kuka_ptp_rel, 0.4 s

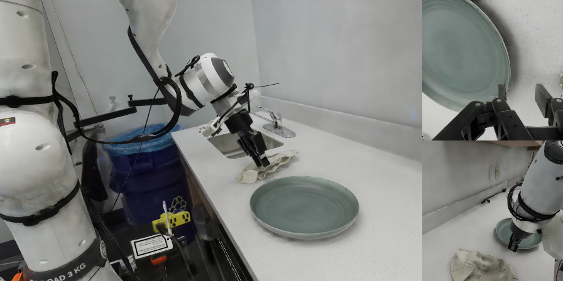R joints 20 10 8 -136 -46 141 62, 485 174 86, 26 -36 -90, 0 93 -37, 39. Camera 187 -449 404, 23 92 -31, 94 -30 -16

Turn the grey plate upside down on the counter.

PTP_REL {A1 0.02, A2 5.08, A3 -2.09, A4 2.21, A5 -4.19, A6 2.16, A7 2.39}
GRIP(32.1)
